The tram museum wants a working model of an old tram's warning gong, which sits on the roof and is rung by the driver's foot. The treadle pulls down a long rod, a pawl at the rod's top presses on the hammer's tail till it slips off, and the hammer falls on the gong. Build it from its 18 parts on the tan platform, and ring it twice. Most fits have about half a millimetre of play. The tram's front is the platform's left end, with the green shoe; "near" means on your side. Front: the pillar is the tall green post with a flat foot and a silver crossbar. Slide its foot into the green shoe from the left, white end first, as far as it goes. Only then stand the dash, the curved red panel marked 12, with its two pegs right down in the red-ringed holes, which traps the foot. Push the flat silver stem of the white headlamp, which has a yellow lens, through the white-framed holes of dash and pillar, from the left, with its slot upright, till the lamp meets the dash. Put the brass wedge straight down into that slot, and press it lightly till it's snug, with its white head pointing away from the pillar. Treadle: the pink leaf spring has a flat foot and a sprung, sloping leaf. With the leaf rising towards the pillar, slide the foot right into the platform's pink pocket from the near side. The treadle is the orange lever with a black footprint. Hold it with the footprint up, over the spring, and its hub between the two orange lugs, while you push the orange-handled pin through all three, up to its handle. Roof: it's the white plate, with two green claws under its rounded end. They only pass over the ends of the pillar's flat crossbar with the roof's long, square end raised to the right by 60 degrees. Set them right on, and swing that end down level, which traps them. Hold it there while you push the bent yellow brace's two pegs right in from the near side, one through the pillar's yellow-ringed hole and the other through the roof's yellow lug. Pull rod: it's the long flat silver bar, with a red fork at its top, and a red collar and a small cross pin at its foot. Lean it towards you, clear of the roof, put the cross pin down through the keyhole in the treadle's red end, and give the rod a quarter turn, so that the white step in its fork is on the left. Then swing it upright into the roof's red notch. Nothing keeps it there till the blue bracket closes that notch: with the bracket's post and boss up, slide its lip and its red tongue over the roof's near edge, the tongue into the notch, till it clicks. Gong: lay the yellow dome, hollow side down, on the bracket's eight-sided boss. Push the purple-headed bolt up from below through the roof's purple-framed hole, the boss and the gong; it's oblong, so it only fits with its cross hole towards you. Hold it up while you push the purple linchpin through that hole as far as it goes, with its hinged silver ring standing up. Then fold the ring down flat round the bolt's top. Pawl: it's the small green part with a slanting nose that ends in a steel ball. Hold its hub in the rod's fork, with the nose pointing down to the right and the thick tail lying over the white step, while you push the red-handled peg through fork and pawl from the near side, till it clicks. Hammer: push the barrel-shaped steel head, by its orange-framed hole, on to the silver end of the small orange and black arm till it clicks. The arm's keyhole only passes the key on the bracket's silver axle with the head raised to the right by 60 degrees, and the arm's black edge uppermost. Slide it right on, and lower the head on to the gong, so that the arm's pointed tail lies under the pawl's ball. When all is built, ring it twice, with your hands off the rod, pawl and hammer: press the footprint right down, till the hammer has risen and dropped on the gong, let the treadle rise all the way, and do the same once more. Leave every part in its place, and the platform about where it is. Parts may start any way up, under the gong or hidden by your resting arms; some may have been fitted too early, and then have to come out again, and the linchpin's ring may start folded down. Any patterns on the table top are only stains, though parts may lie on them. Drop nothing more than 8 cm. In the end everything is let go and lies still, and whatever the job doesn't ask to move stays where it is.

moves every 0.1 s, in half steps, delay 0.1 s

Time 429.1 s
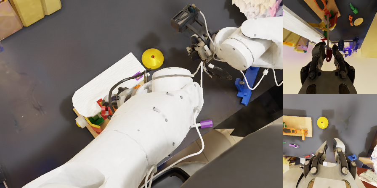C575 R536709340464587535572502569018e633633303 L481690289446583512498513401020e480586233

L502502491495538504490
L503502492494538505490
L500500493494538505490
L500500493495538504490e462500487
